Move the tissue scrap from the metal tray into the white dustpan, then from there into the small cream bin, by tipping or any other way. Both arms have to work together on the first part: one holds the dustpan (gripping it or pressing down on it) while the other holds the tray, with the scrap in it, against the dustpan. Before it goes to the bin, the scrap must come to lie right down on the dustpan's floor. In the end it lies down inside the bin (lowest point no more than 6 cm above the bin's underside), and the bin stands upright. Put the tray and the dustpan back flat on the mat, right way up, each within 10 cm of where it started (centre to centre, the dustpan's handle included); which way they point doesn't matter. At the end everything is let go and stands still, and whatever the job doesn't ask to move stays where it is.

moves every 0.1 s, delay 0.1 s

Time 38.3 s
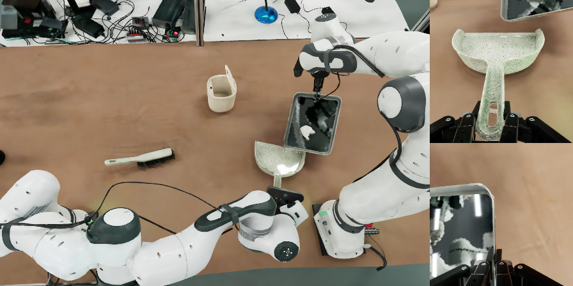C565 R614744420523595478535513593006e621620334 L565765319515572568598499479028e442682260

R487515485500492498493
R493513491501495499493
R497511496501497500493
R499509499
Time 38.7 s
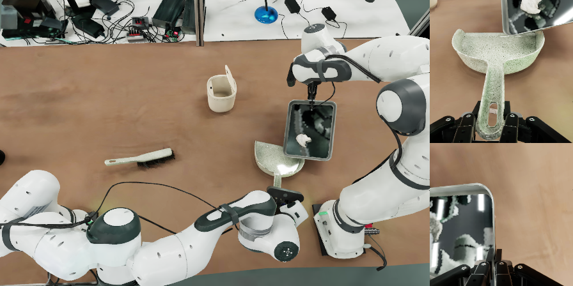C565 R611748416525594479530513595006e620619333 L565765319515572568598499479028e442682260

R499509500
R500507501
R500509501
R500511501
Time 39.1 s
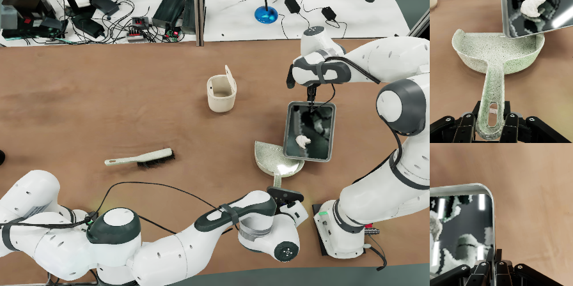C565 R611749416525595480529512595006e620619333 L565765319515572568598499479028e442682260

R500513501
R500514501
R500515501
R500516501
R500514501
